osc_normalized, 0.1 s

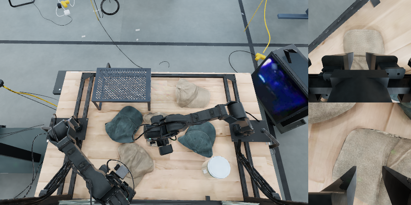R -63 -2 95, 6 24 -97, 95 28 13, 29. L -280 172 106, 9 -11 -99, 60 80 -3, 27. Camera -294 14 1016, 42 1 -91, 2 -100 0

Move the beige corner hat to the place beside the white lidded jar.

[-0.043, 0.013, -0.005, 0.004, -0.009, 0.062, 0.25, -0.023, 0.038, -0.009, 0.011, -0.011, -0.009, 0.30]
